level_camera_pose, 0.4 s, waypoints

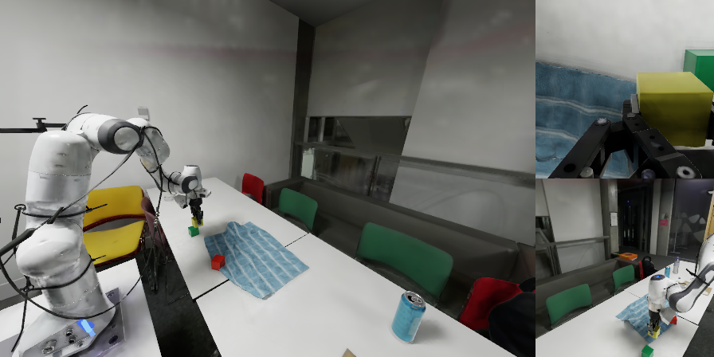R -404 582 923, -1 100 -1, -68 0 73, 50. Camera 708, 1 31 95, 100 -3 0
R399646481499600499432500573050

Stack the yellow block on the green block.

R391647490499600500433499574010
